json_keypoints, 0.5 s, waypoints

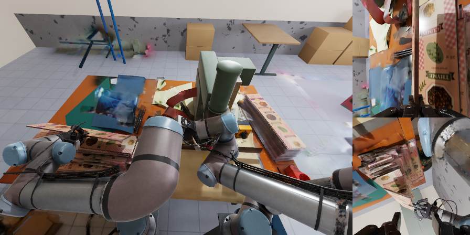R 288 148 384, 5 90 -42, -92 21 34, 51. L 356 562 282, 75 -11 -66, -65 9 -75, 8. Camera -87 72 920, 68 1 -73, 4 -100 2
{"right": {"points": [281.8, 39.5, 435.2, 320.7, 140.6, 372.4, 255.4, 155.6, 396.5]}, "left": {"points": [266.4, 574.2, 361.0, 346.7, 562.9, 271.5, 365.2, 560.3, 292.8]}}

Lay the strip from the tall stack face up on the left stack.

{"right": {"points": [281.7, 39.4, 435.1, 320.8, 140.5, 372.3, 255.2, 155.6, 396.5]}, "left": {"points": [256.0, 577.1, 341.6, 348.4, 565.8, 265.2, 359.7, 564.3, 281.8]}}
